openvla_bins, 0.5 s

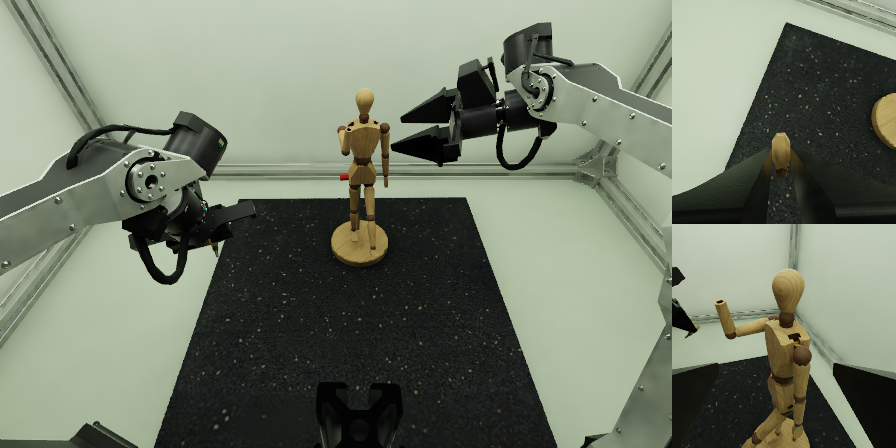R 108 -148 537, -89 6 46, 30 -68 67, 88. L -200 24 538, -8 27 96, 94 -29 16, 13. Camera 591, -3 -70 -71

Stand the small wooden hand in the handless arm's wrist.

128 128 128 128 128 128 254 154 80 105 188 141 160 0
